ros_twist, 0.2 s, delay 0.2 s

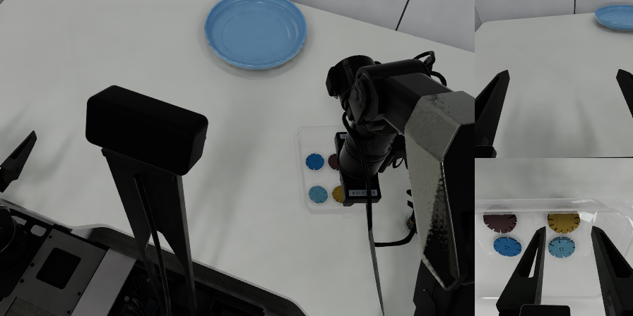R 259 -170 33, -1 0 -100, -92 -40 1, 41. L 123 325 116, 100 -3 -3, -3 -100 -6, 97. Camera -92 -132 690, 45 18 -87, 37 -93 0

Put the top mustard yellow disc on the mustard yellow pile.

right_twist: {linear: {x: -0.006, y: -0.144, z: 0.013}, angular: {x: 0.02, y: -0.04, z: 0.00}}
right_gripper: {position: 0.042}
left_twist: {linear: {x: 0.000, y: 0.000, z: 0.000}, angular: {x: 0.00, y: 0.00, z: 0.00}}
left_gripper: {position: 0.097}
